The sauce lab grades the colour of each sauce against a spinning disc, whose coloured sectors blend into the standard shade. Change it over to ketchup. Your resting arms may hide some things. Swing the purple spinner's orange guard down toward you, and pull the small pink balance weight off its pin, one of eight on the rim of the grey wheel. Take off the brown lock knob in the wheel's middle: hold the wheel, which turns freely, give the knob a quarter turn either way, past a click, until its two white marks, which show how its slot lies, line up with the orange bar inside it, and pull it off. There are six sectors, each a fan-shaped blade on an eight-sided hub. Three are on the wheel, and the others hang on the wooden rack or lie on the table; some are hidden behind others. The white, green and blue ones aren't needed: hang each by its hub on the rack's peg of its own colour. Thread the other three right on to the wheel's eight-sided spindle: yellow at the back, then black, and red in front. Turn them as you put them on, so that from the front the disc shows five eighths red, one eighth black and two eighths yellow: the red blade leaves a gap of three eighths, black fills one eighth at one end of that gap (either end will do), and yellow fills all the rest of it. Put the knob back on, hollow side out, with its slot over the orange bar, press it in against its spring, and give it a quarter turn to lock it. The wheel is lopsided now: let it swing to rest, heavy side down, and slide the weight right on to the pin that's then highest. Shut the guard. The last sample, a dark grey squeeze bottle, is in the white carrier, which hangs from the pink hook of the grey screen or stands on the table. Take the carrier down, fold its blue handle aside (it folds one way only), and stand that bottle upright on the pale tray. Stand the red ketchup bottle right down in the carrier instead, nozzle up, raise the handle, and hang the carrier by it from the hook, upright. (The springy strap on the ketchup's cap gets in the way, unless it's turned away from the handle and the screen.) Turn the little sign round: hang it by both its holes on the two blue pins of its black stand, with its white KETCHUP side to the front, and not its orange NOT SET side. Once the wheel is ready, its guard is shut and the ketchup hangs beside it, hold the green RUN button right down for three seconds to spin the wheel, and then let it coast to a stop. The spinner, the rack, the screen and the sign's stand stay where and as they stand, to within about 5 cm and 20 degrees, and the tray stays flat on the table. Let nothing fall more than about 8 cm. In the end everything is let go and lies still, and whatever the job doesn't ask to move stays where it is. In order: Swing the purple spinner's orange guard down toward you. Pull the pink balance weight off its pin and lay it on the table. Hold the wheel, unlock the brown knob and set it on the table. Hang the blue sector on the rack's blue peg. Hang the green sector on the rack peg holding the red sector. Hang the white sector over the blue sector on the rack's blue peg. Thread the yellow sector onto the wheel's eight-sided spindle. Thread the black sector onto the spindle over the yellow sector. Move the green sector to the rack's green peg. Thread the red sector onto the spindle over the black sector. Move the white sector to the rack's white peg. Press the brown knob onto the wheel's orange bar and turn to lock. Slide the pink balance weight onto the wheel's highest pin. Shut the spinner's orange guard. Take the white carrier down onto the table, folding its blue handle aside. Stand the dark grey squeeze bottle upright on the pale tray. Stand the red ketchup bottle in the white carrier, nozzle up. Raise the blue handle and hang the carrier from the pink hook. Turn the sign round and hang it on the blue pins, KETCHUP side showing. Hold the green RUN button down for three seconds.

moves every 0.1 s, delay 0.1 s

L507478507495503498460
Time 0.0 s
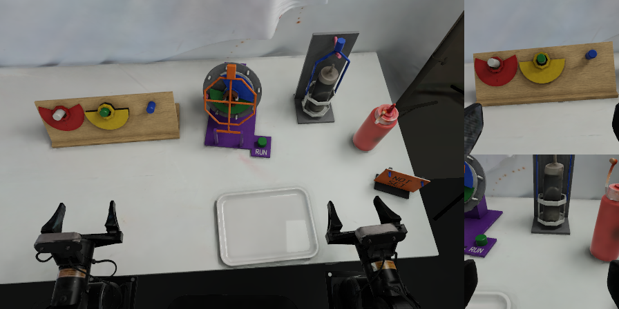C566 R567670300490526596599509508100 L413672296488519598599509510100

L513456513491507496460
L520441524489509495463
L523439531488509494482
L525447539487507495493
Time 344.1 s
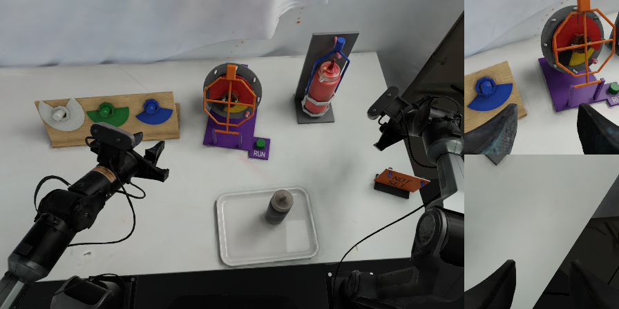C566 R601680352513589544571461558040 L451652328531551580593502463046

R519517459478486497500
R517515458478485499500
R516513457478485500500
R510509469485489501500
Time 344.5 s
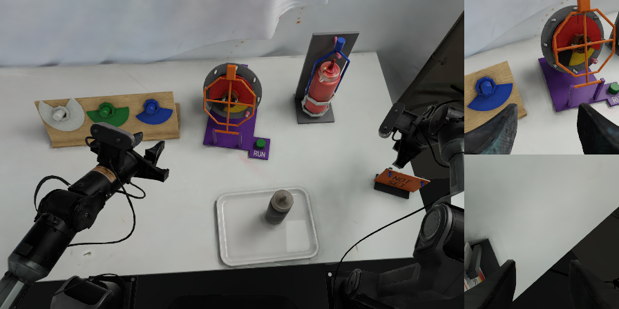C566 R607685338509597523558476578040 L451652328531551580593502463046

R507507471487490502500
R506506473488491502500
R506506472487491503500
R504506477490493503500
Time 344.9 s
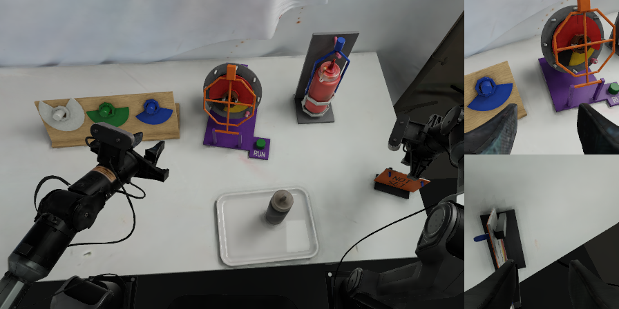C566 R609686331507599513551485584040 L451652328531551580593502463046

R503508482491495503500
R503509485492496503500
R502510486492496504500
R502509487493496504500
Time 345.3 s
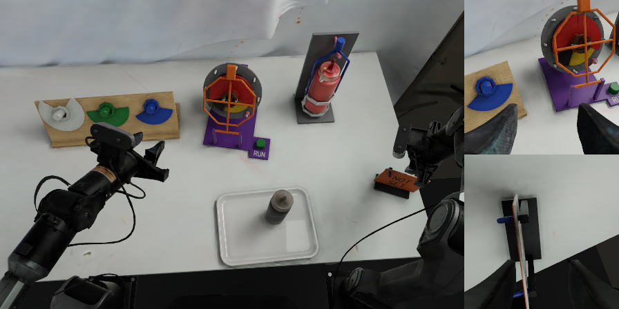C566 R610688327504600506547493588040 L451652328531551580593502463046

R501509488494497503500
R501508489494497503500
R501508488494497503500
R501508489494498503500
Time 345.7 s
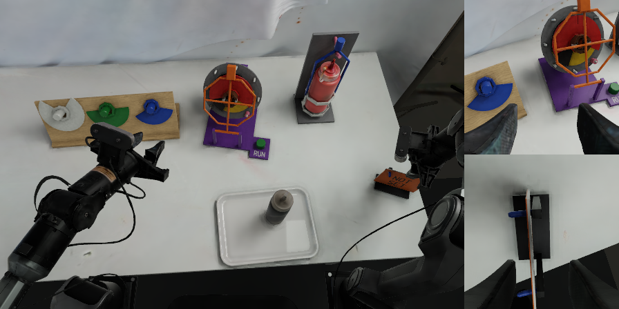C566 R611690324502600501544498590040 L451652328531551580593502463046

R501505491496499503500
R500504494497499502500
R500502495
R499502496
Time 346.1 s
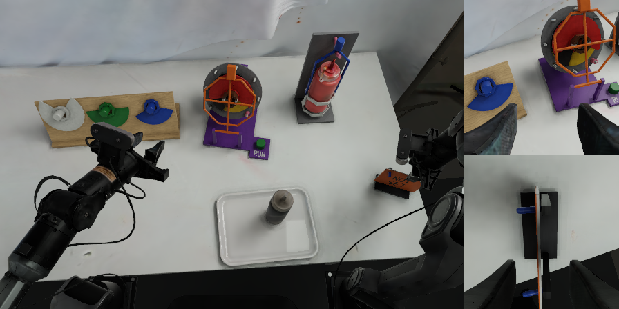C566 R611691323501600499544500590040 L451652328531551580593502463046

R499502496
R500502496
R500502497
hold
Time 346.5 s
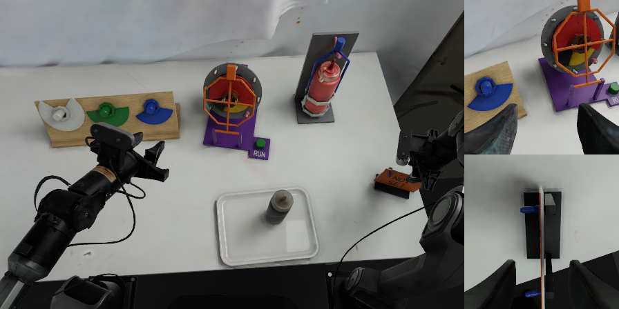C566 R611691322500600498543502590040 L451652328531551580593502463046

hold
hold
R499512501500499500500
R499524502501498499500
R499525503
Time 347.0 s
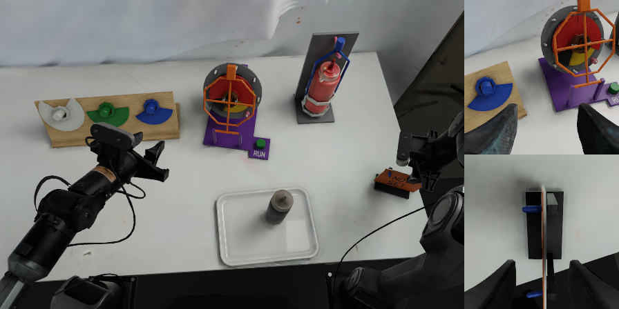C566 R610694321499600496543504590040 L451652328531551580593502463046

R500520505503498498500
R500510505503498498500
R500506504
R500504503
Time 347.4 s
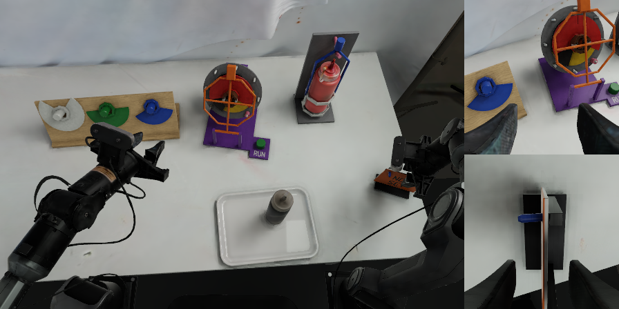C566 R611699322501600498542502591040 L451652328531551580593502463046

R500502503
R499502502
R499502502
R499502503
R500501502
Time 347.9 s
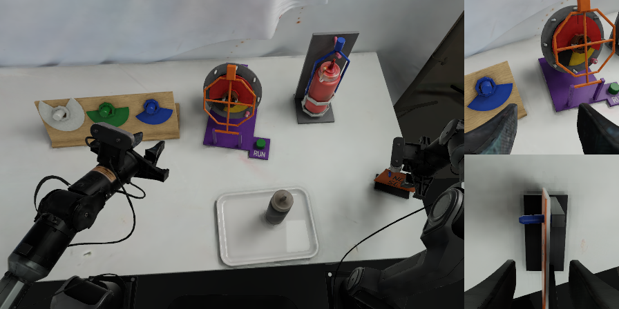C566 R611699322501600498542501591040 L451652328531551580593502463046

R500500502500500500460
R500500501500500500460
R500500500500500500475
R500499501500500500495
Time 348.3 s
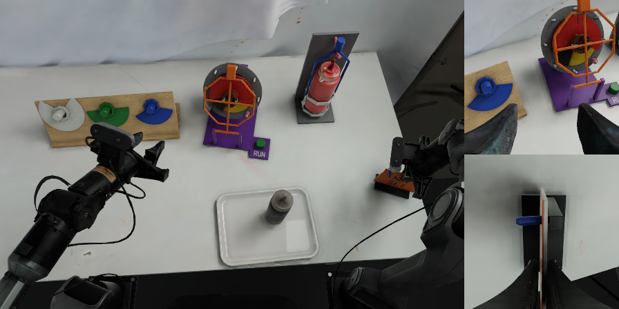C566 R611699322501600499541501591003 L451652328531551580593502463046

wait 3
R501498499
R501497497
R499496492
R497494487
R495493482
R494493480
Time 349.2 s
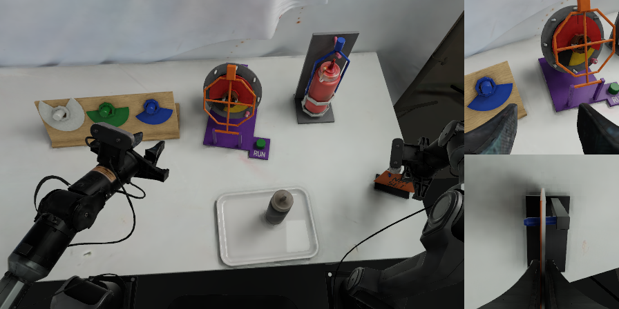C566 R610699320501600498541501591003 L451652328531551580593502463046

R491492471
R489492463
R487494458
R487496458
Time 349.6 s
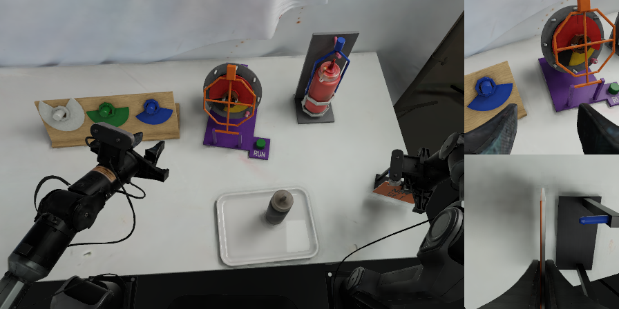C566 R606697309500600497541502591003 L451652328531551580593502463046

R491497471
R497497485502524499498
R500497495502546499498
R502498498502564500498
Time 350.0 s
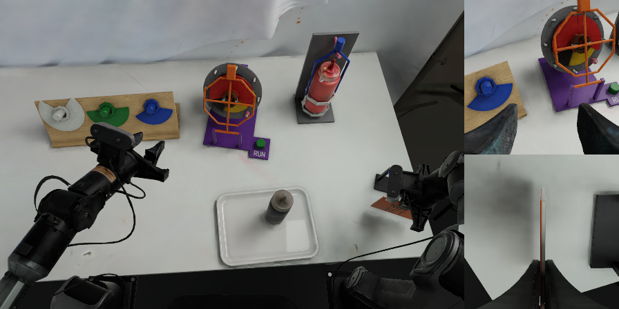C566 R604696303500600498556502583003 L451652328531551580593502463046

R502498499502570500498
R501498498502572500498
R501498498502573500498
R501498498502572500498
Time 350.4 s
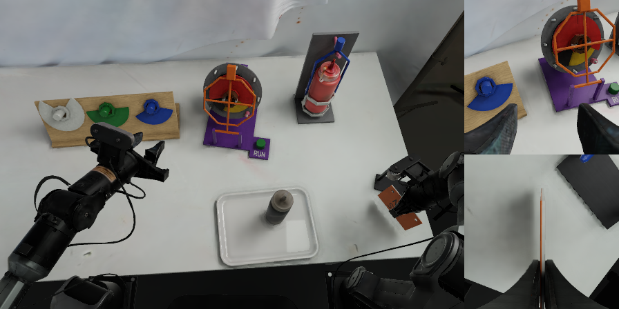C566 R606696305499600498598502520003 L451652328531551580593502463046

R501498499502572500498
R501498499502572500498
R501498499502572500498
R500498499502572500498
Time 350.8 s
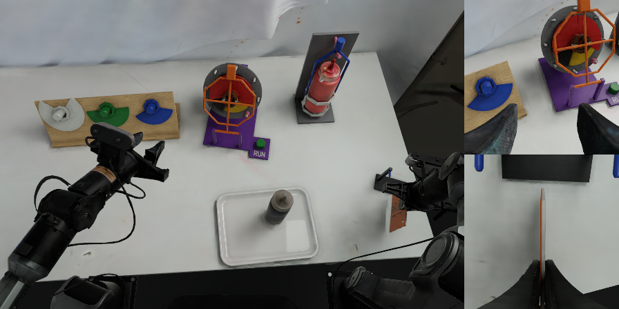C566 R609697305498600498583501445003 L451652328531551580593502463046

R500498499502572500498
R500497499502572500498
R500497499502571500498
R500497499502571500498
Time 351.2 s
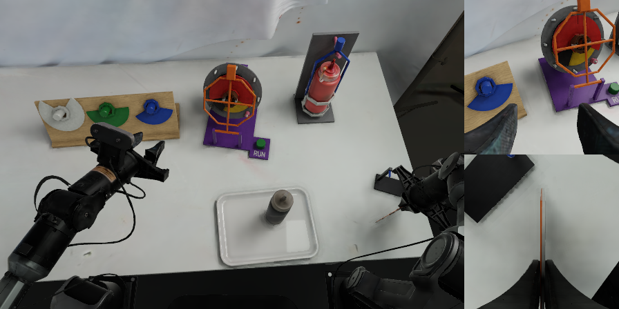C566 R612697302498600499519500402003 L451652328531551580593502463046

R500497499502571500498
R503497510501549500498
R506497519501526500498
R508497524501509500498
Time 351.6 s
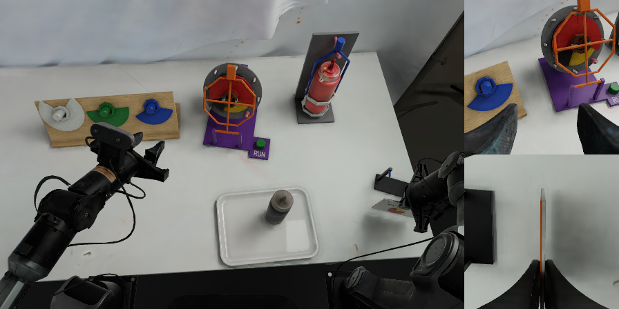C566 R613696302499600501461500408003 L451652328531551580593502463046

R505498517
R504500513
R503500512
R504500512
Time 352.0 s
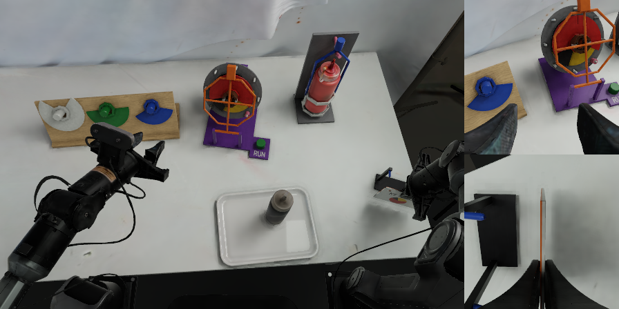C566 R615696308500600501460501408003 L451652328531551580593502463046

R503500511
R502500509
R502500508
R502500508
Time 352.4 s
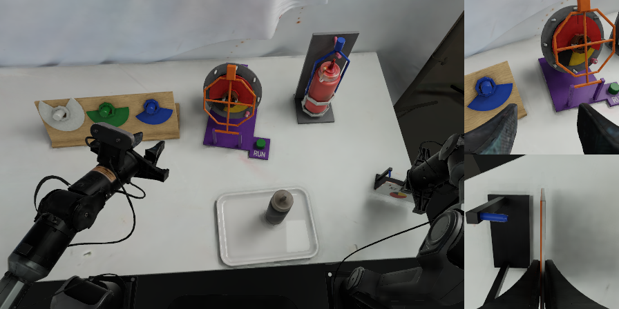C566 R616697311500600502460501408003 L451652328531551580593502463046

R502499507
R501499504
hold
R499499499
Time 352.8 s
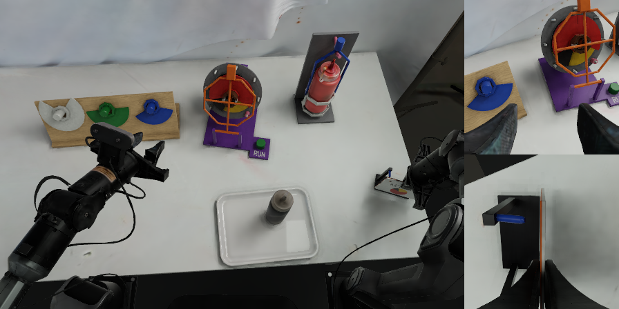C566 R617697313500600502460502408003 L451652328531551580593502463046

R498499499
R498498499
R499499499
hold
hold
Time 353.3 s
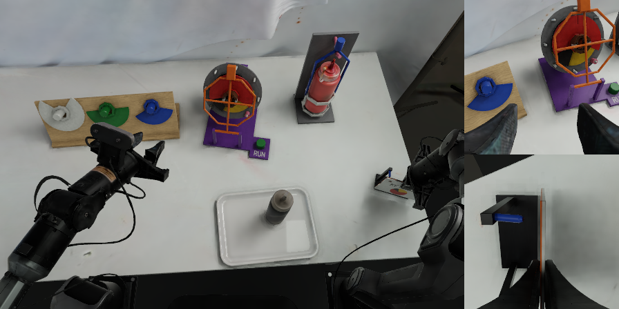C566 R617697313500600501459501409003 L451652328531551580593502463046

hold
R500499501499500501498
R500499503
R500500504
R500501504
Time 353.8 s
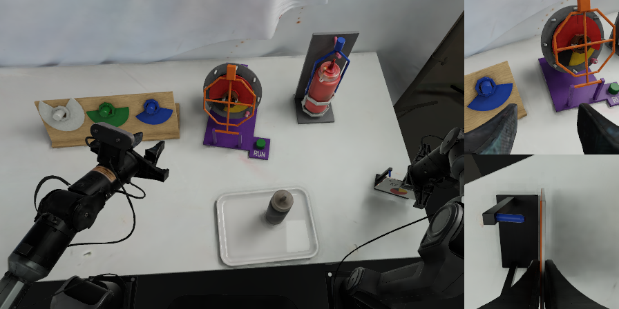C566 R617697314499600500459500409003 L451652328531551580593502463046

R501502504
R501502504
R501501503
R500501503
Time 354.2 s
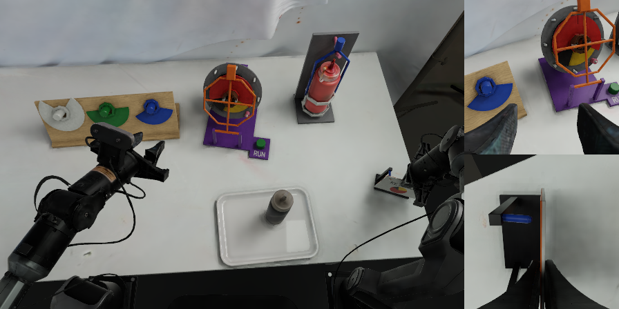C566 R617697315499600500459499409003 L451652328531551580593502463046

R500500502
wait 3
R499500502
R500500503
R500500503
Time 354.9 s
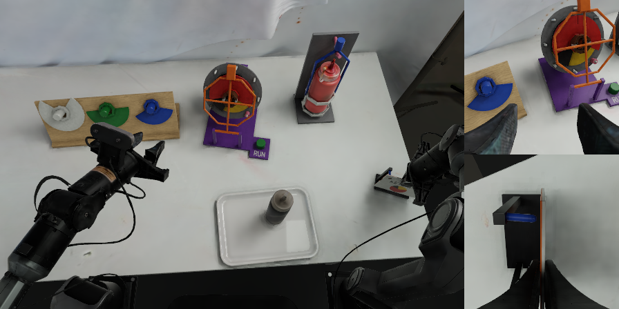C566 R617697315499600500459499409003 L451652328531551580593502463046

R501501503
R501501503
R501501504
R502501506
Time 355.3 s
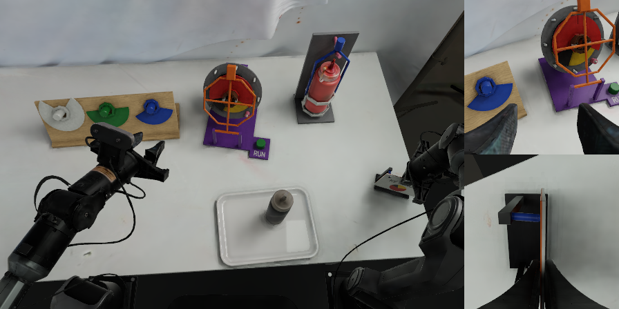C566 R617698316499600500459499409003 L451652328531551580593502463046

R503501508
R503501507
R502500504
hold
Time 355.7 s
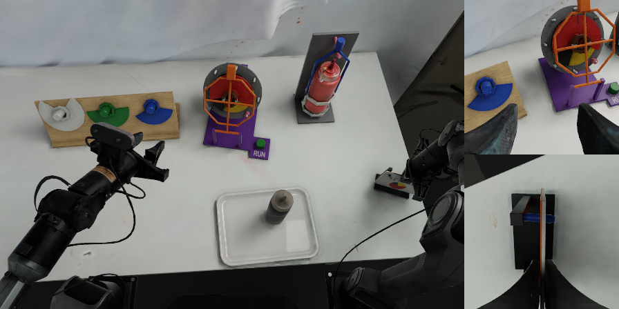C566 R618698318498600500459499409003 L451652328531551580593502463046

hold
hold
R501500504
R502502506
R502502506
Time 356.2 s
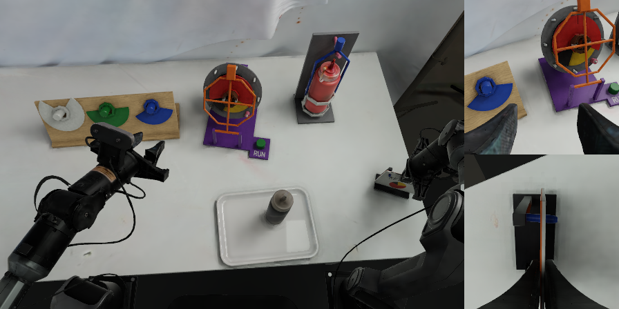C566 R618698319498600499459499409003 L451652328531551580593502463046

R502501505
R501501503500500500524
R501501501500500500525
R500500500500500500517
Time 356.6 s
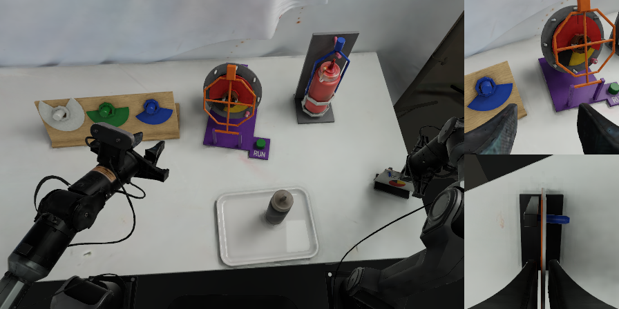C566 R619699320499600500459499409025 L451652328531551580593502463046

hold
hold
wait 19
R500486500
R500472500
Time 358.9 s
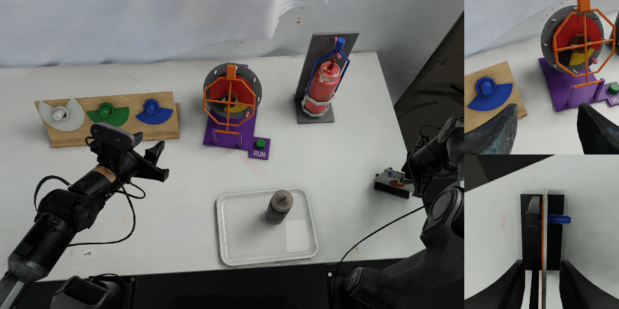C566 R618699320498600499459499409026 L451652328531551580593502463046

R493468511503494498474
R487469523507488496474
R479482532509482495487
R475493535509479495500
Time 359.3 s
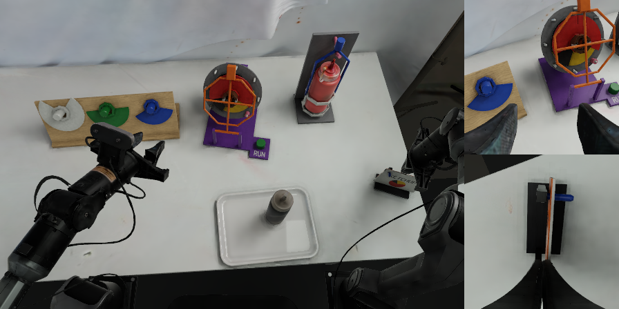C566 R614691324500600501467501406000 L451652328531551580593502463046

R482497529508484496500
R482500530509483496500
R478502531509482496500
R481502526508484496500
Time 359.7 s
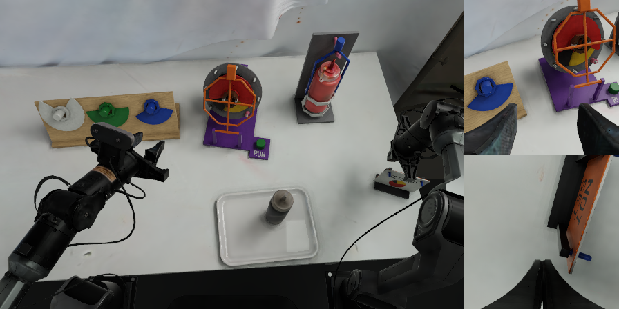C566 R607691333502600509486509401000 L451652328531551580593502463046

R476504526507483497500
R473506527507482497500
R477505523506484497500
R473505523507483497500
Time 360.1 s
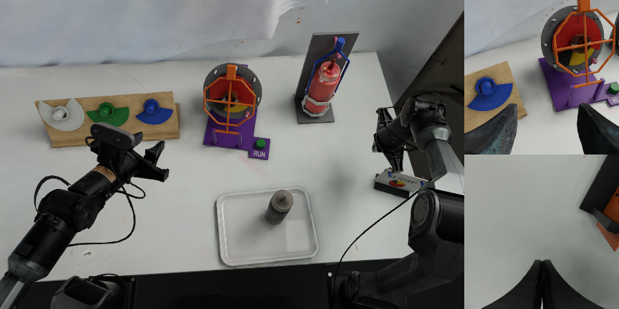C566 R598693341502599515504515401000 L451652328531551580593502463046

R469505524508482497500
R474504521507484497500
R470504522508483497500
R467504522508482497500
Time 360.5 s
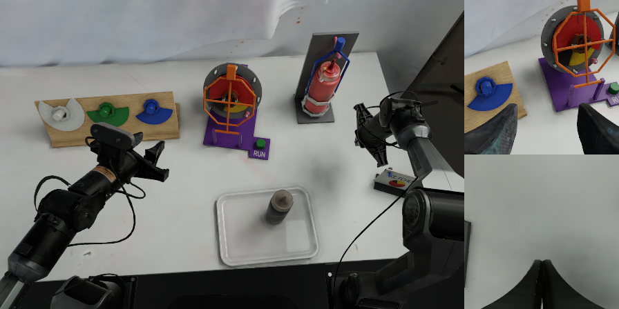C566 R588694347501598521521521404000 L451652328531551580593502463046

R472503519507484497500
R468503519508483497500
R464503518508482497500
R468502516508484497500
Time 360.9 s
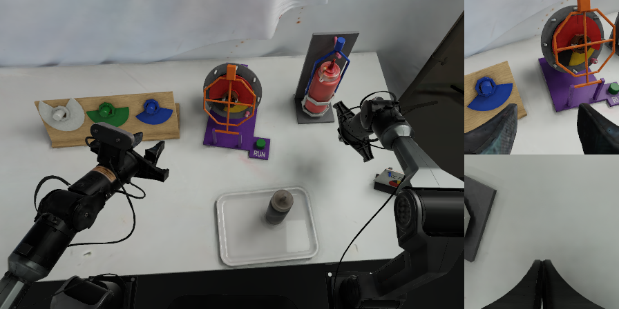C566 R577695352498596527538526411000 L451652328531551580593502463046

R465502516508483497500
R463502515509482497500
R467502514508484497500
R464501513509483497500
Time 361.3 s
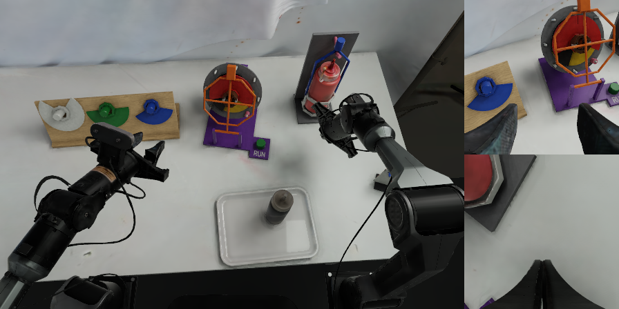C566 R564696356494594533553531421000 L451652328531551580593502463046

R462501512509482497500
R465500510509483497500
R462500509509482497500
R460500507509482498500
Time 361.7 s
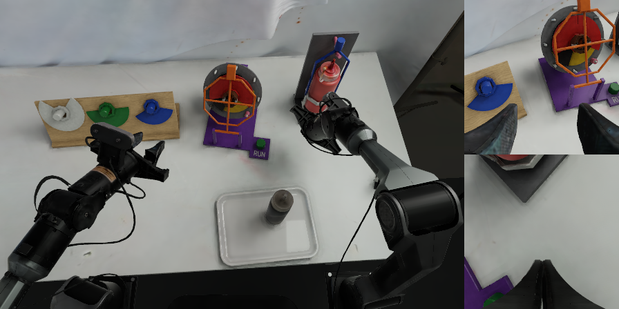C566 R552697358490592538566535433000 L451652328531551580593502463046

R463500507509483498500
R460500505509483498500
R461499504509483498500
R463498503509484498500
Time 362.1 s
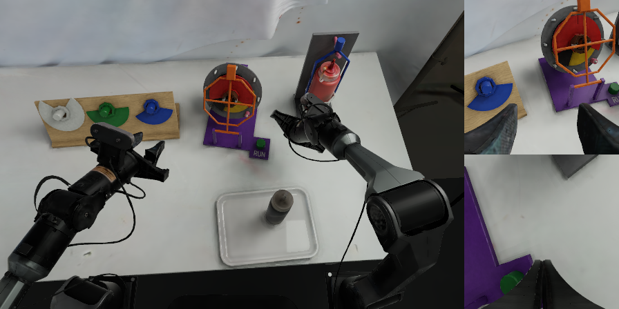C566 R538697358483589542576538448000 L451652328531551580593502463046

R473498503508488499500
R479502503507490499500
R483504503506492499500
R485506503505493499500
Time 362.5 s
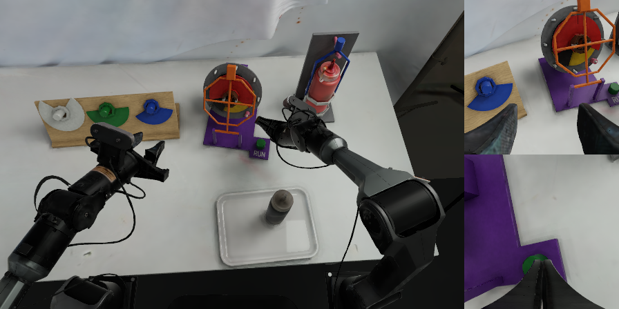C566 R530698357479587544582540459000 L451652328531551580593502463046

R486505503505493499500
R488503503505494499500
R489502504505494499500
R490502504505495499500
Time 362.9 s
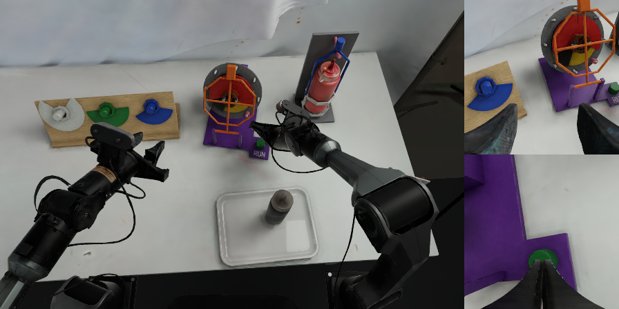C566 R526700357477587545584541463000 L451652328531551580593502463046

R490502504505495499500
R491502504504495500500
R493500504504496500500
R496499504503497500500
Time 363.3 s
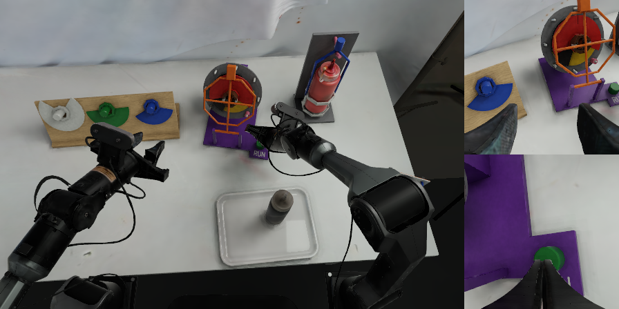C566 R524702357476586545585541467000 L451652328531551580593502463046

R497498504503498500500
R497498504503498500500
R497498504503499501500
R497498504503499501500
R498498504
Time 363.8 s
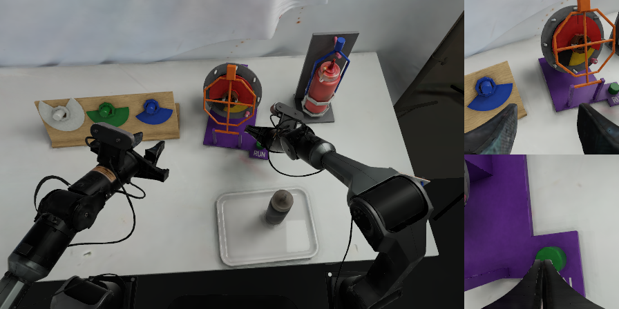C566 R524701357476585546585542468000 L451652328531551580593502463046

R499498502
hold
hold
hold
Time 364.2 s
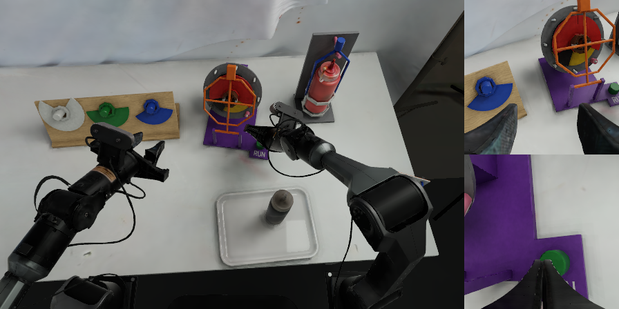C566 R523701358475585547585542469000 L451652328531551580593502463046

R497511501
R495519501
R495524501
R497517501
R499513501
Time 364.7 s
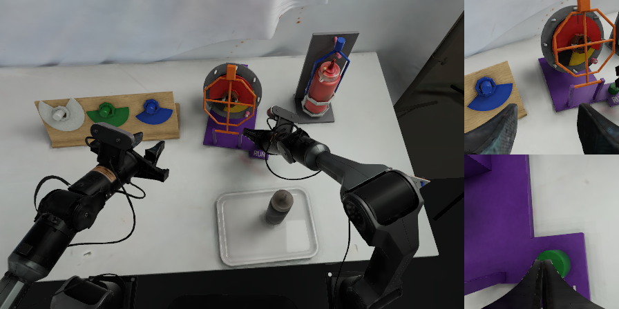C566 R522708358475585547585542470000 L451652328531551580593502463046

R500511501
R500511500
R500512500
R501513498
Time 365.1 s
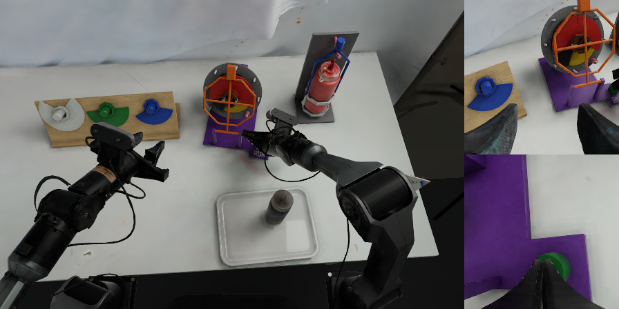C566 R522709359474583549585543470000 L451652328531551580593502463046

R502514497
R503517495497500498500
R503518495497500498500
R504519493496500498500
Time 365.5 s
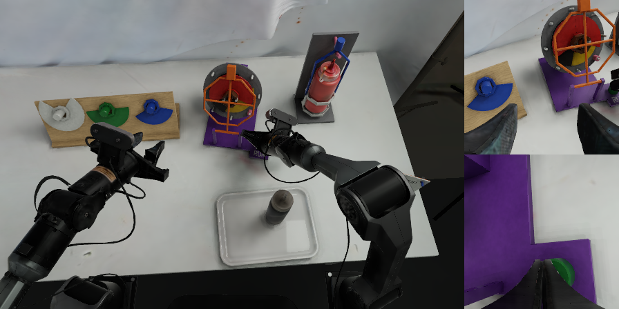C566 R521710360473582551585545472000 L451652328531551580593502463046

R504518493496501498500
R505518491495501497500
R506518490494501497500
R506518490494501497500
